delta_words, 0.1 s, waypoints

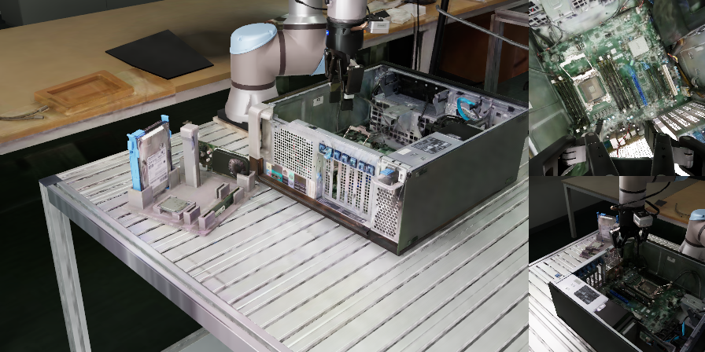R 158 492 1248, 0 100 -1, 32 0 -95, 55. Camera 694, 0 47 88, 100 0 0

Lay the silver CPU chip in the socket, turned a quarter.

R left 4 up 5 near 1 cw 1 close 1
